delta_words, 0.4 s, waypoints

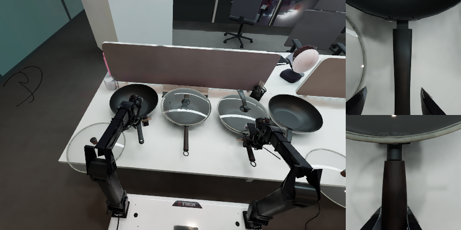R 438 788 431, 5 95 30, 99 -1 -14, 26. L -184 730 510, -8 95 32, 97 0 25, 62. Camera 874, 2 78 63, 100 -2 0

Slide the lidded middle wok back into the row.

R right 15 up 12 away 37 tipaway 5 ccw 3 close 26 L right 0 tipaway 0 open 1
